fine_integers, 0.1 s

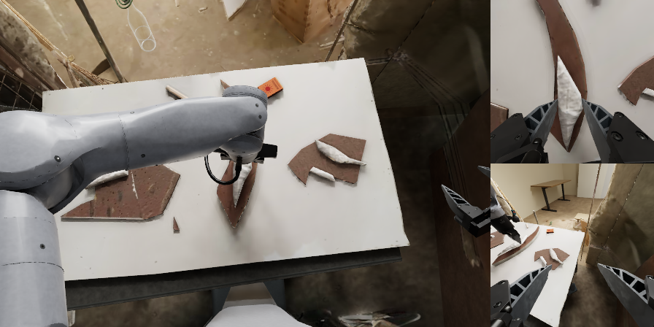R 250 -400 222, 75 31 -58, 37 -93 -2, 78. L 352 -4 52, 0 2 -100, -16 -99 -2, 41. Camera 149 3 847, 24 -2 -97, -6 -100 0
25016,-40030,22223,-25890,-4917,-13279,7840,35198,-424,5175,-31137,2560,54,4076

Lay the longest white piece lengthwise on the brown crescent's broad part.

25016,-40030,22223,-25890,-4917,-13279,7840,35122,-458,4833,-31144,2587,61,0
